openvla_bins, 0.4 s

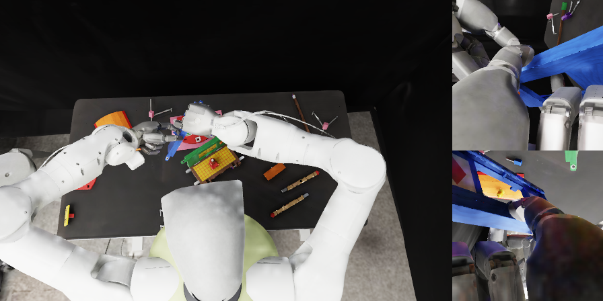R -123 -80 989, -32 -9 94, 82 47 33, 16, tips -39 -81 197, -36 -102 195, -20 -74 103, 1 -77 96, 20 -84 87. L -151 -44 997, 93 23 28, -20 -31 93, 33, tips -46 72 200, -44 113 200, -20 74 102, 0 76 96, 18 82 86. Camera 1217, 1 -33 -94

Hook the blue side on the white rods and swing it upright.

128 128 128 128 128 128 0 128 128 128 128 128 128 128 128 128 128 128 128 128 128 128 110 124 123 128 128 128 95 128 128 128 128 128 128 128 128 128 128 128 128 128 128 128
